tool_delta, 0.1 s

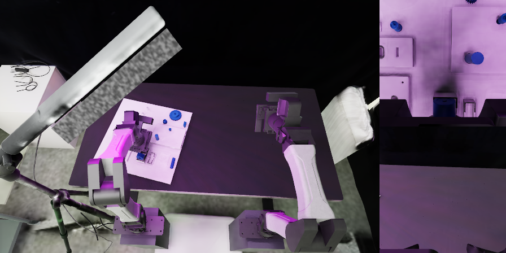R 282 760 440, 0 66 75, 100 0 -1, 73. L -235 952 412, 7 96 29, 97 0 -24, 30. Camera 998, -2 87 50, 100 2 0

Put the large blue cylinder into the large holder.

R500500500 L500500505500509501484
